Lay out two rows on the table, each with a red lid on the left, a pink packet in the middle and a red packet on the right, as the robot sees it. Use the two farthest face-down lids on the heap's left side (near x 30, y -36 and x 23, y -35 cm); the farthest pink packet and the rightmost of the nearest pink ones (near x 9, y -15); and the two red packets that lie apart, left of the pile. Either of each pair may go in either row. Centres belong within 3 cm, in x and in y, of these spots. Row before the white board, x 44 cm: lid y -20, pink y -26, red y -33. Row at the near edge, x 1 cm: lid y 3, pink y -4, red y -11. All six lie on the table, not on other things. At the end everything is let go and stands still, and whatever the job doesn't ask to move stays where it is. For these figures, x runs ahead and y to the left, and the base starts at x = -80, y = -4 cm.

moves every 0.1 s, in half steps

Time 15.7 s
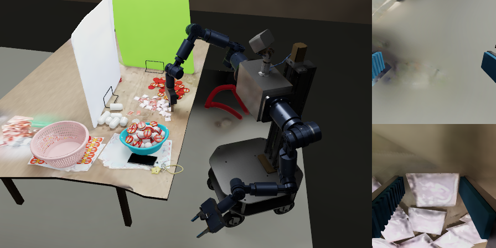C541 R475816653500600500527500404050e514688679 L512868459431569479472501596092e634816490 E449541

hold
R500500500
hold
R500500500
R500498500
hold
R500500500500500500488
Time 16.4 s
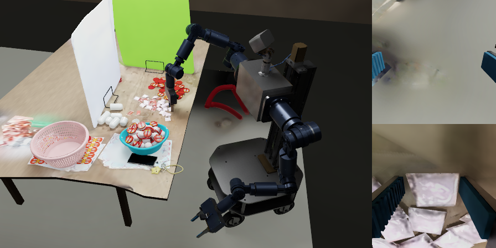C541 R475816653500600500528500404047e514688679 L511868460431569479472501596092e633816490 E449541

R500500500500500500488
R500502500500500500494
R500502500500500500494
R500500500500500500495
R500500500500500500505
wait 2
R500490500
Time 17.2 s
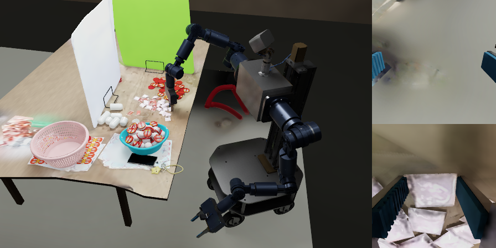C541 R475816653500600500528500404043e515687679 L511868460431569479472501596092e633816490 E449541

R500478500
R505446484500484500500
R514420468500468500500
R508448477500480500500
